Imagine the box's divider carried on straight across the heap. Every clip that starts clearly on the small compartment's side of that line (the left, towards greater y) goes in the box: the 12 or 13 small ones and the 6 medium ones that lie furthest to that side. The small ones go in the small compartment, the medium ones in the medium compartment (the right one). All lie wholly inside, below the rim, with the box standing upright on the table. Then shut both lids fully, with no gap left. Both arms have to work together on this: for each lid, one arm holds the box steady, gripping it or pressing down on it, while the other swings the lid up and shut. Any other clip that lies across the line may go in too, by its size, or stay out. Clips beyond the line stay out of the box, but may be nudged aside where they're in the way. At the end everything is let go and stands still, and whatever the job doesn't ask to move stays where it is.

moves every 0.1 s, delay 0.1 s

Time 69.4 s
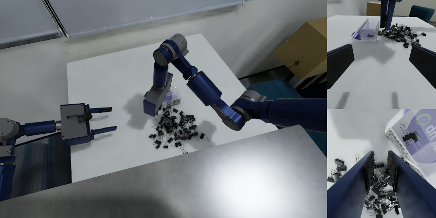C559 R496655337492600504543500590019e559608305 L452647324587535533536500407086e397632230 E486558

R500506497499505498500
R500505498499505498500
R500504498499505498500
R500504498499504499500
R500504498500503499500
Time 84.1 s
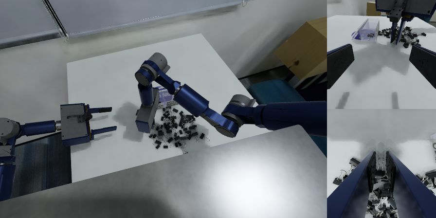C559 R489664324500600500523500597014e553608299 L452647324587535533536500407086e397632230 E486558

R500503500
R500504500
R500504500
R500503500
R500503500
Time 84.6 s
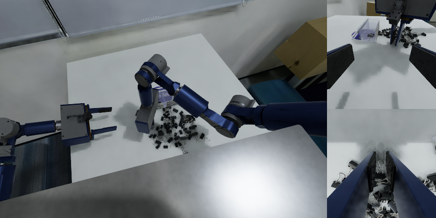C559 R489666324499600500523500597014e553608299 L452647324587535533536500407086e397632230 E486558

R500504500
R500504500
R500503500
hold
hold
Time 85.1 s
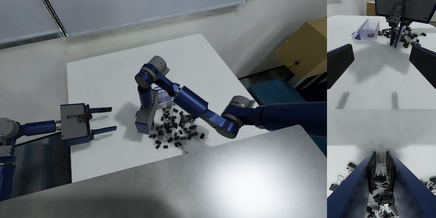C559 R489667324499600500523500597014e553608299 L452647324587535533536500407086e397632230 E486558

hold
R500499500
R500498500
hold
R501499500500500500491
R501499500500500500491
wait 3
